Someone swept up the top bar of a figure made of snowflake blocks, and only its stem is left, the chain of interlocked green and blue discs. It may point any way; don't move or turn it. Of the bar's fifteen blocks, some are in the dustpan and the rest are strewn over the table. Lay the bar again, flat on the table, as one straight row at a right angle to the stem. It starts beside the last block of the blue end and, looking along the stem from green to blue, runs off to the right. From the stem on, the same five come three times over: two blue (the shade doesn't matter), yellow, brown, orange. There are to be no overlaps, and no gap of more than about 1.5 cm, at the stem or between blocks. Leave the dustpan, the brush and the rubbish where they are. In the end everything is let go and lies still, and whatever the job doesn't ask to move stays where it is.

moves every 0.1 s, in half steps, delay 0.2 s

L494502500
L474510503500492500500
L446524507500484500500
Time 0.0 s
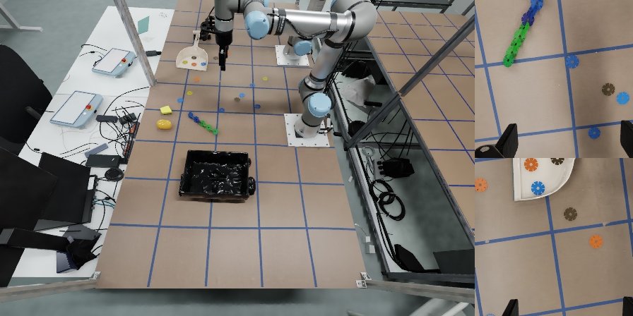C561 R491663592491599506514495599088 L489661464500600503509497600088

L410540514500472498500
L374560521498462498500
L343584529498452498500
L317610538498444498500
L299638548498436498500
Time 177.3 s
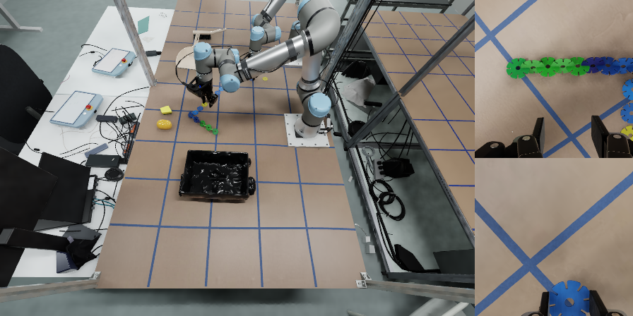C561 R532743542501600500424501565038 L466712449500600499418501558044

R502504498
R502504500
R502504500
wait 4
R488504516
R455514557500496500500
R414526610500490500500
R385538661500486500500
R380542687500484500500
R398538670500486500500
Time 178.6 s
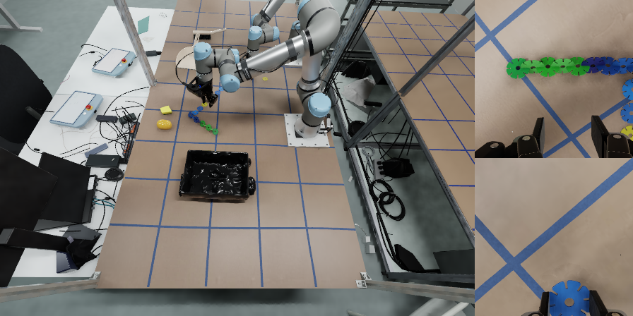C561 R527745548501600500423501564038 L466712449500600499418501558044

R431528626500490500500
R458516579500494502500
R477508543
R488504520
R494502510
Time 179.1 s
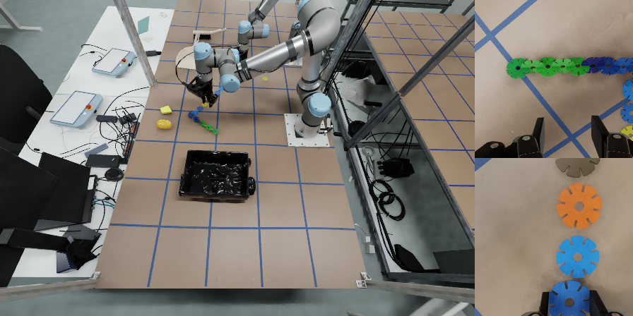C561 R514750569501600500419501559038 L466712449500600499418501558044

R496500506
hold
hold
hold
hold
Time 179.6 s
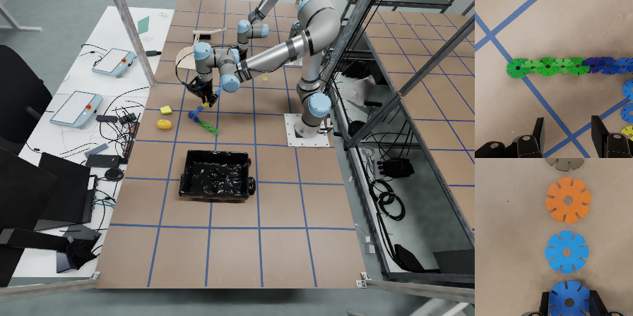C561 R513751571500600500419500558038 L466712449500600499418501558044

hold
R502504498
R502514500
R504520502
R504518502
R502514502
R502508500
R500506500
hold
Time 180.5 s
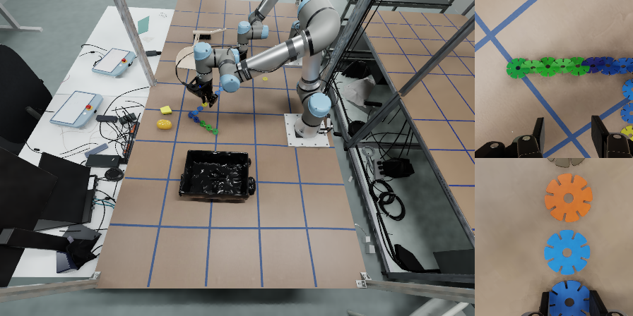C561 R513752572500600500419500558038 L466712449500600499418501558044

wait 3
R502492500500500498505
R502486500500500498505
R520456494500500498505
R534424487500500500505
R532430487
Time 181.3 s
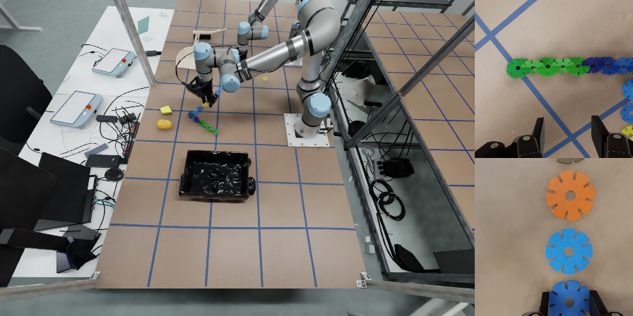C561 R514753572501600500419501558040 L466712449500600499418501558044

R526446487
R518466494
R510482496
R506490498
R502494498
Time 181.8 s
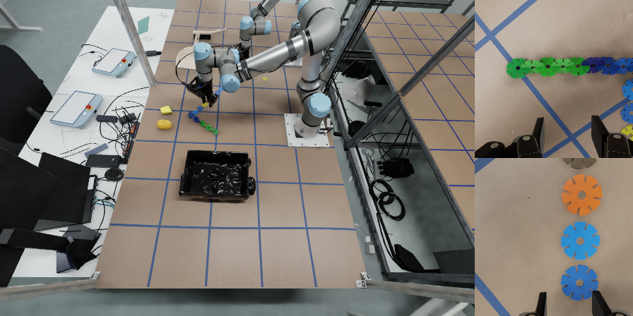C561 R517745570501600500419501558043 L466712449500600499418501558044

hold
hold
hold
hold
hold
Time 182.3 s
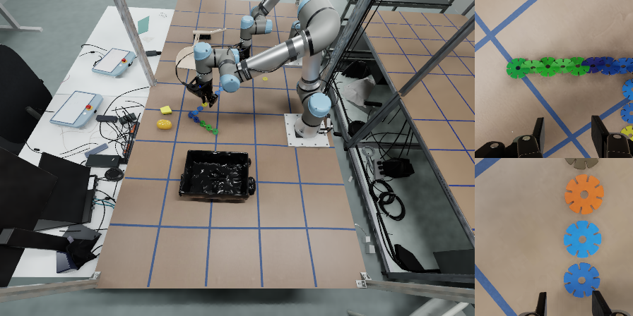C561 R518744570501600500419500558043 L466712449500600499418501558044

R504502496
R522504488500508500500
R547508473500516500500
R581514458500526500500
R609518448500534500500
R635522441500540500500
R651526443500546500500
R661526446500548500500
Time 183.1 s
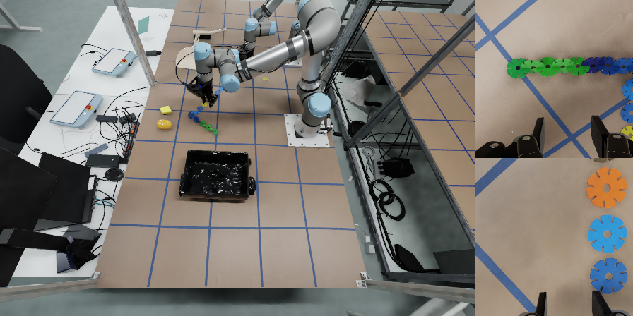C561 R524745566501600500423500564043 L466712449500600499418501558044

R659526454500548500500
R649524465500544500500
R627522475500538500500
R598516484500528500500
R564512491500518500500
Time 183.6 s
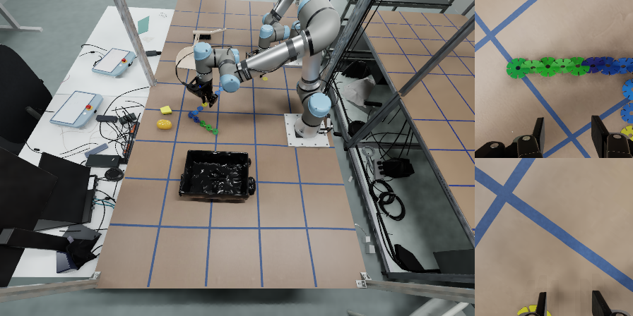C561 R547748558501600500441500580043 L466712449500600499418501558044

R538506495500510500500
R520504500
R510502500
R504502502
hold
